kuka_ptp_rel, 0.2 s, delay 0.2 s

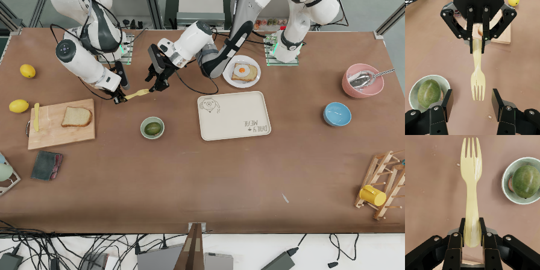R joints 10 -9 9 -144 15 133 -102, 405 -351 183, -9 14 -99, 93 36 -3, 23. L joints -51 34 -12 -104 9 186 0, 366 -221 230, 27 -71 -65, -93 -37 2, 56. Camera 884 8 1035, -33 1 -95, 0 100 1

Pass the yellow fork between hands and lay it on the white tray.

R: PTP_REL {A1 -0.30, A2 -0.08, A3 0.33, A4 -0.13, A5 0.11, A6 0.26, A7 0.16}
R: GRIP(0.2)
L: PTP_REL {A1 -0.17, A2 0.11, A3 0.11, A4 0.05, A5 -0.25, A6 0.04, A7 0.21}
L: GRIP(55.5)
